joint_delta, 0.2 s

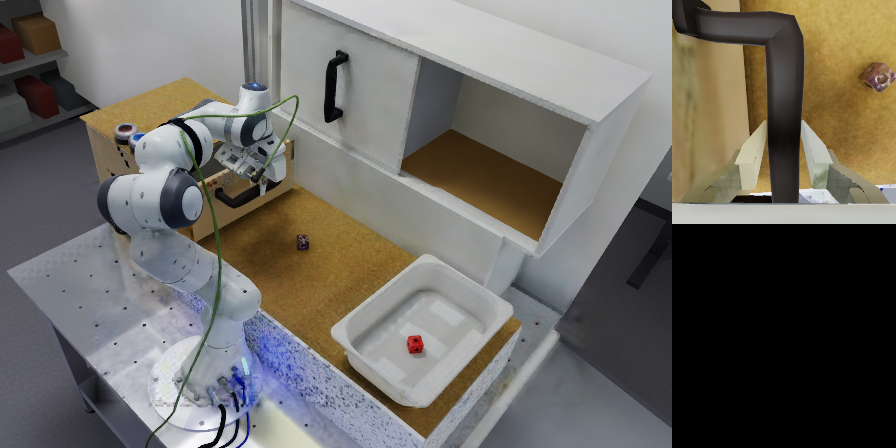R joints 2 -34 27 -140 15 108 65, 321 213 150, 0 0 -100, 1 -100 0, 34. Camera -550 -820 1177, 58 49 -65, 68 -73 6

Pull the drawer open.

R497498499509499490499526
